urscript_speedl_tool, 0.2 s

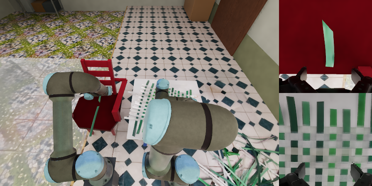R 131 859 520, 0 100 0, -97 0 24, 87. L -426 1039 866, 2 95 31, -100 0 5, 87. Camera 908, -1 77 64, 100 1 0

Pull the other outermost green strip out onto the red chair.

speedl(in_tool([0.000, 0.000, 0.000, 0.00, 0.00, 0.00]), a=5) # right
rq_move(1) # right
speedl(in_tool([-0.019, -0.079, -0.368, 0.07, 0.25, 0.41]), a=5) # left
rq_move(1) # left
